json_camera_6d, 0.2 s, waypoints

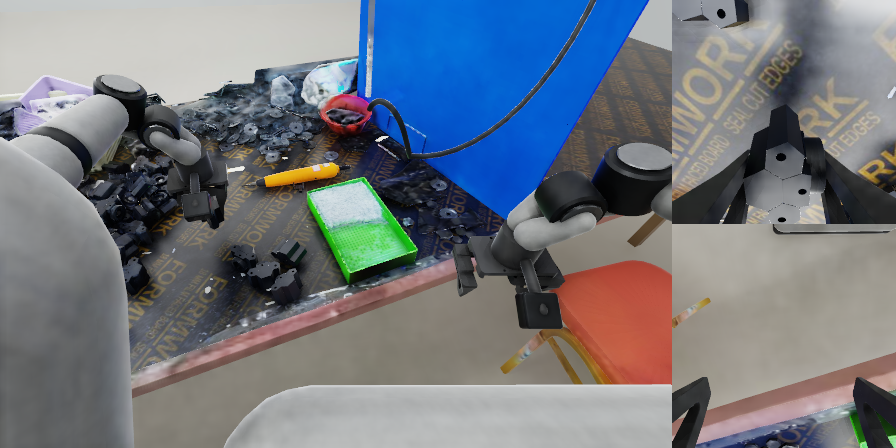R 244 103 524, 1 69 73, -100 0 1, 90. L -251 -27 665, -1 69 72, -96 19 -19, 40. Base. Camera 537, 1 -69 -72
{"right": {"position": [0.244, 0.103, 0.524], "rotation": [-0.008, 0.727, -0.687, -1.000, 0.000, 0.011], "gripper": 0.090}, "left": {"position": [-0.251, -0.027, 0.665], "rotation": [0.275, 0.695, -0.664, -0.961, 0.195, -0.195], "gripper": 0.040}, "base": [0.000, 0.000, 0.000]}

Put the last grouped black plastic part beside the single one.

{"right": {"position": [0.245, 0.103, 0.524], "rotation": [-0.009, 0.726, -0.688, -1.000, 0.000, 0.012], "gripper": 0.090}, "left": {"position": [-0.247, -0.025, 0.661], "rotation": [0.272, 0.693, -0.668, -0.962, 0.198, -0.186], "gripper": 0.022}, "base": [0.000, 0.000, 0.000]}
